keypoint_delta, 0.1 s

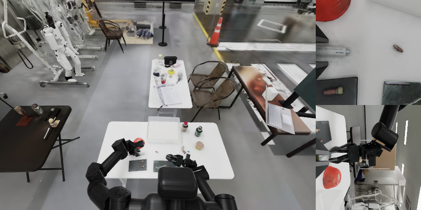R 102 1129 450, -95 -3 31, 31 0 95, 10. L -155 1233 523, 42 91 4, 9 0 -100, 31. Camera 1263, 1 74 68, 100 -2 0

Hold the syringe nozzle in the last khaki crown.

R500500500503500510497500490 L516468506482505481504502490
